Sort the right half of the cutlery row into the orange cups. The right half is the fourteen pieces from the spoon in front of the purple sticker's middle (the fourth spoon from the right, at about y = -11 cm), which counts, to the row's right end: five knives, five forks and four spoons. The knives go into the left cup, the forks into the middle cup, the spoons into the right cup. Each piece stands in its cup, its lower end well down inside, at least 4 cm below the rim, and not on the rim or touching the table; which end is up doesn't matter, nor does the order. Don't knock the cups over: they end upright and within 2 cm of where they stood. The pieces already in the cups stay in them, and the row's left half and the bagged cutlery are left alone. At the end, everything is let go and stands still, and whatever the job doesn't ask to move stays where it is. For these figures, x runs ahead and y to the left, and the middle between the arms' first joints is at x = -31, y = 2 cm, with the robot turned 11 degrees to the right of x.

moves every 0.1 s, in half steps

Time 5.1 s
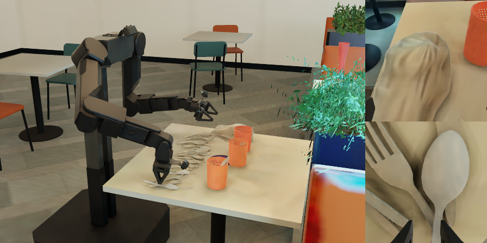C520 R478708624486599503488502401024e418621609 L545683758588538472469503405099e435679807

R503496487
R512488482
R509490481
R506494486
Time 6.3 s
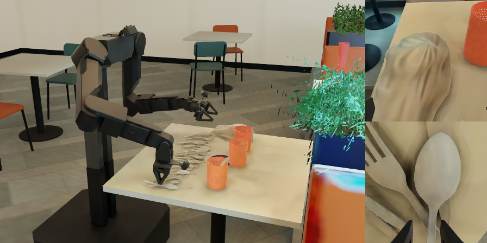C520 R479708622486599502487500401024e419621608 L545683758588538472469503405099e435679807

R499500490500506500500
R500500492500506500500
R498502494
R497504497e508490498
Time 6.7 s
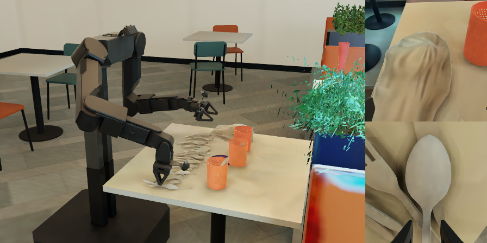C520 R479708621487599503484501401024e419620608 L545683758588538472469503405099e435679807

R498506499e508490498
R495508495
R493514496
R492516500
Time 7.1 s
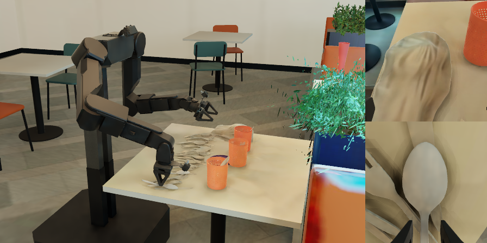C520 R480708620488599502483500401024e420619608 L545683758588538472469503405099e435679807

R492518502
R493518504
R494518508
R495518512
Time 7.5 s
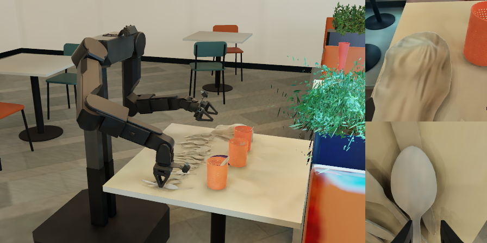C520 R480709618488599501482499402024e420619608 L545683758588538472469503405099e435679807

R494518514
R492516515503500503495
R491516513503500503495
R492514515503498503491
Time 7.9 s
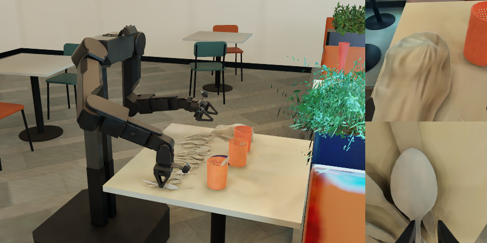C520 R480710618488599501482499402018e421620609 L545683758588538472469503405099e435679807

R492514515503498503491
R496510514502498501493
R496506507501500502495
R495506505501500502495
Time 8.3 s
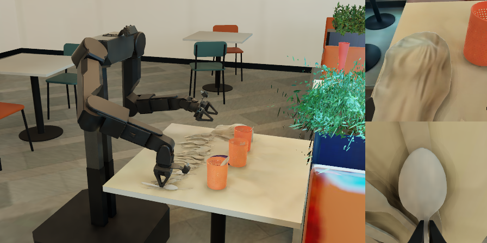C520 R480710619488599502483500402004e421620609 L545683758588538472469503405099e435679807

R495506505
R495506505
R495504504
R495504504
R495496504
R495486504500500500500
R501454502499500490500
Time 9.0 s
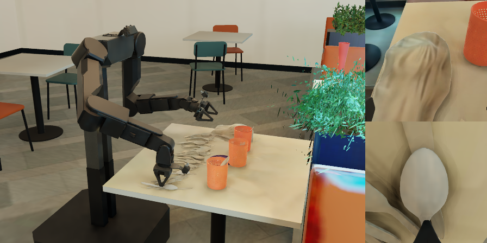C520 R479710621488599502482500402000e421620609 L545683758588538472469503405099e435679807

R509420502497498482500
R523424494495500483500e478456481
R540446493496500487500
R548460499497500490500
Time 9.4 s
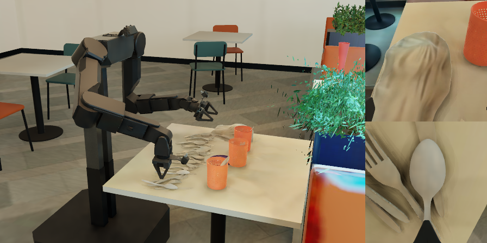C520 R481702621493600501482500402000e418616607 L545683758588538472469503405099e435679807

R541470505500500492500
R538472504500498492500
R537470498497500490500
R536470496497502490500
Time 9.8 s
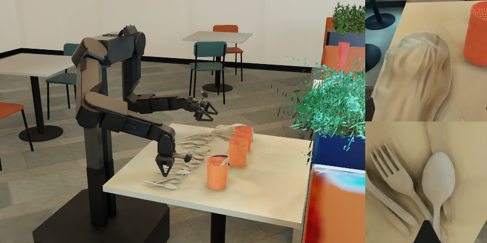C520 R484701623495600501482500402000e420616607 L545683758588538472469503405099e435679807

R534472497498500492500
R536470496497500490500
R534472495497500490500
R526474491498500492500
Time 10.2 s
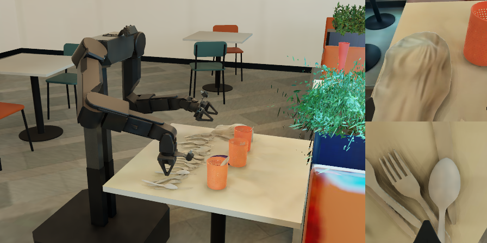C520 R485701625495600502483501402000e421617608 L545683758588538472469503405099e435679807

R524474489498500494500
R524474489496500493500
R524474489496500493500
R523476492498500494500
R518482491498502494500
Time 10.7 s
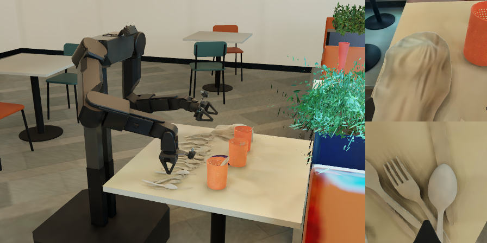C520 R488698624498600501483501402000e422616607 L545683758588538472469503405099e435679807

R509490493
R503496497
R501496498
R501496498
R501498498
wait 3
R500504479499500498538
R501510460499500498538
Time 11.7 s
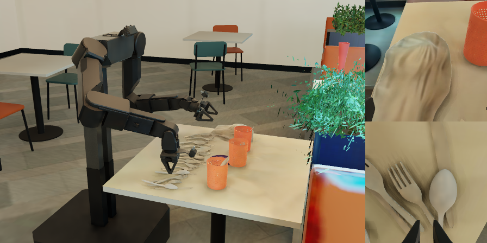C520 R489698624499600502484501401011e422615607 L545683758588538472469503405099e435679807

R500516448498504499529
R496520443496506499510
R495524468
R494530487499506502500
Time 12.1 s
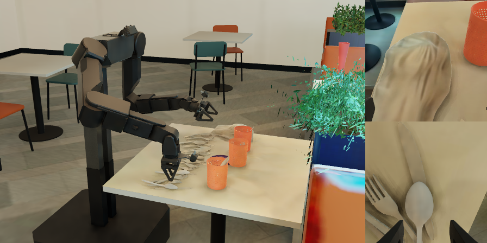C520 R491700617502600500483500401040e422615607 L545683758588538472469503405099e435679807

R495530504
R496532514
R492532517
R491528511
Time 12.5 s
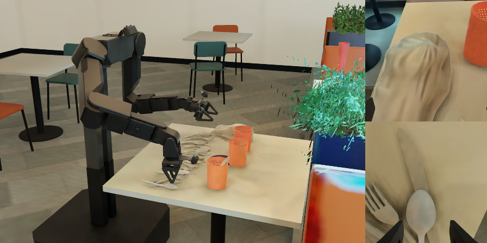C520 R492702617503600500482500402040e423617608 L545683758588538472469503405099e435679807

R490522507
R491518505
R491516507
R491516507
R490516507
R490516507
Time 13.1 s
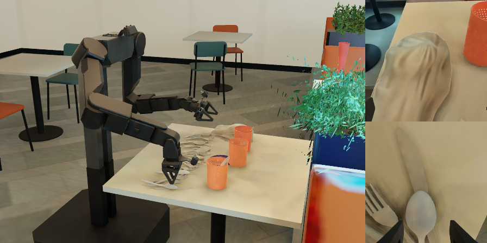C520 R491704617502600500482500402040e423618608 L545683758588538472469503405099e435679807

R493512504
R497506503
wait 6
R499504502
R495508505
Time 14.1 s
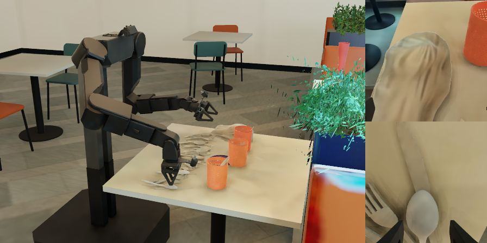C520 R491705618501600500482500402040e423618609 L545683758588538472469503405099e435679807

R496508507
R496506507
R499502504
hold
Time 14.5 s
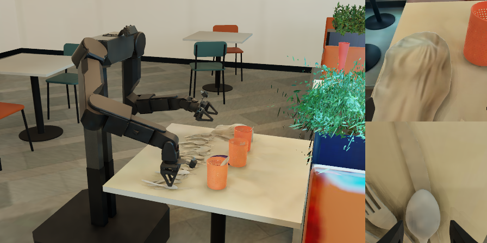C520 R490707618501600500481500402040e423619609 L545683758588538472469503405099e435679807

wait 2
R501500502
R501502504
R502504506
R502506506
R501510504
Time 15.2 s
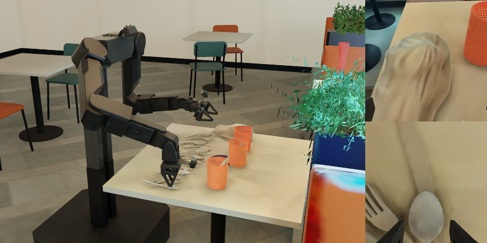C520 R490707619501600500482500402040e424620609 L545683758588538472469503405099e435679807

R500514500
R500516500
R499516496
R498512494
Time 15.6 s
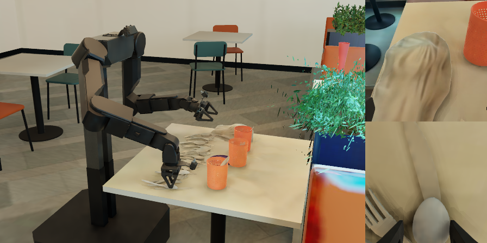C520 R490710620501600500482501402040e424621610 L545683758588538472469503405099e435679807

R498510494
R498508494
R497508497
R499504496501502502495
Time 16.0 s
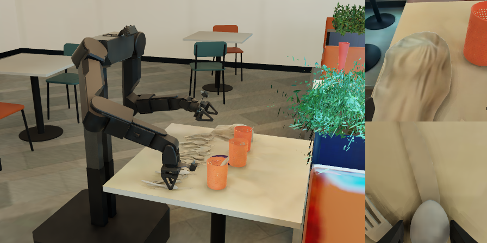C520 R490711620501600500482500402039e425622610 L545683758588538472469503405099e435679807

R499502496501502502495
R501500496500502500491
R501500498500500500491
R499500498500500500491
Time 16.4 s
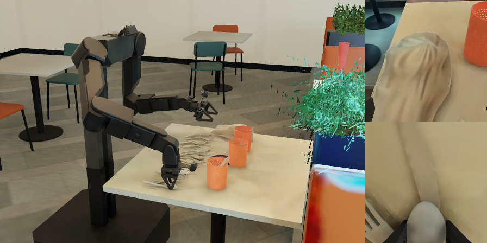C520 R490712620501600500482500402033e425622610 L545683758588538472469503405099e435679807

R499500498500502500495
R499500498500502500495
R499490498499500498495
R499482498499500498505
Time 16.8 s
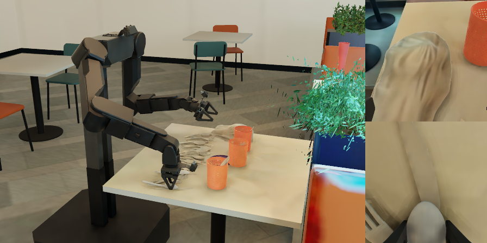C520 R490711619501600500482500402033e424621610 L545683758588538472469503405099e435679807

R504448501499500490500
R509416502497500482500
R516424506498498484500
R530448512499498488500
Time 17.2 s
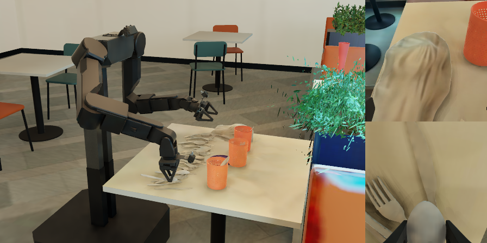C520 R490703620507600499480500402033e420618608 L545683758588538472469503405099e435679807

R531472521500498492500
R529478523500496492500
R528478519500496492500
R527476515500498492500
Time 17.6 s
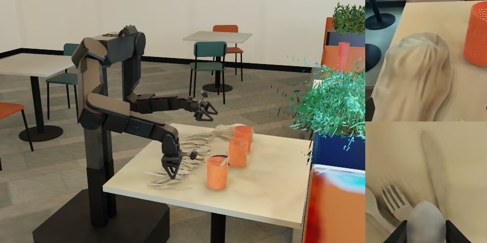C520 R493701622508600499481500402033e422618608 L545683758588538472469503405099e435679807

R527478513500498494500
R525478516500496494500
R527478515498498492500e505506503
R520480511498498494500e501506502
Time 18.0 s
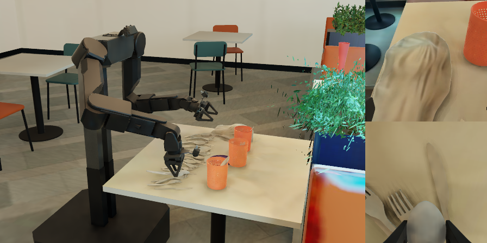C520 R496698623511599497480499402033e423618609 L545683758588538472469503405099e435679807

R514486513503498495500
R503496510
R501498510
R503496510
R503496510
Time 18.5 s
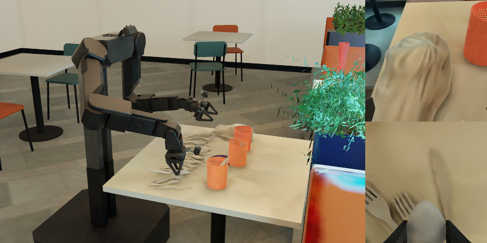C520 R497698624512599497480500402033e423619609 L545683758588538472469503405099e435679807

R502496506
R501498504
hold
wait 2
R510484499497502490500
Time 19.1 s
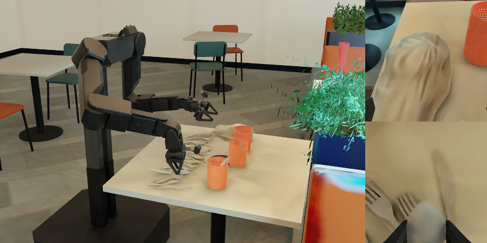C520 R498697625514599498481500402033e423619609 L545683758588538472469503405099e435679807

R520468498495502481500
R532444497489502470500
R534428488488506464500
R536420488487508460500
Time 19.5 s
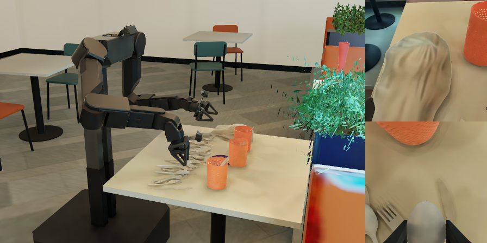C520 R506686625536593491477499403033e420618608 L545683758588538472469503405099e435679807

R538418487484508459500
R536420496487504460500
R538418494486506458500
R536418488486508458500e484516502
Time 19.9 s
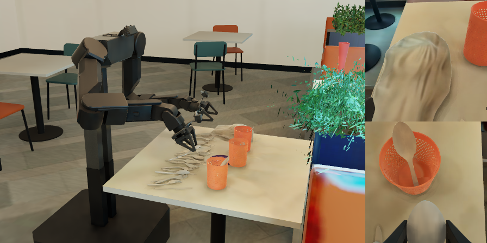C520 R516669624562576479472497404033e418618608 L545683758588538472469503405099e435679807

R537420492487506460500e491520505
R543426498489506460500
R554424508488504458500
R558436509489504460500
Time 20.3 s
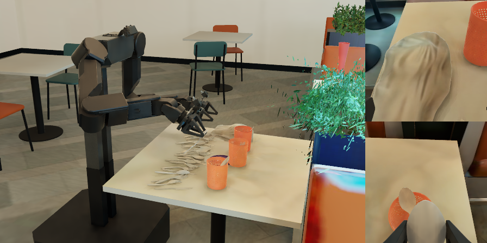C520 R524655623578555470467497406033e418621609 L545683758588538472469503405099e435679807

R559448502489506461500
R562472499491506467500
R564490490492508471500
R556512484491510475500
